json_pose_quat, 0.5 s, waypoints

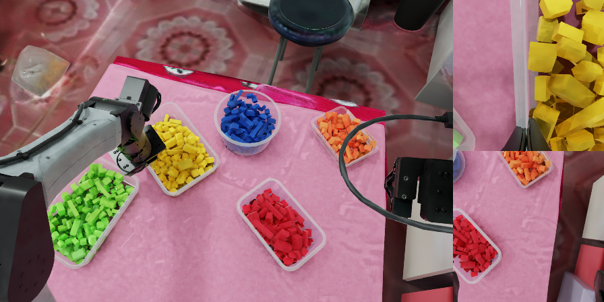R 276 -273 311, 45 -1 -89, 0 -100 0, 98. L 395 194 40, 16 7 -99, 67 -74 6, 3. Camera 104 -23 702, 45 4 -89, 10 -100 0
{"right": {"position": [0.276, -0.273, 0.311], "rotation": [0.002, 0.973, -0.001, 0.230], "gripper": 0.098}, "left": {"position": [0.395, 0.194, 0.040], "rotation": [0.003, -0.930, -0.359, -0.085], "gripper": 0.003}}

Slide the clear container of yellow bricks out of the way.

{"left": {"position": [0.289, 0.159, 0.040], "rotation": [-0.029, -0.996, -0.015, -0.077], "gripper": 0.000}}
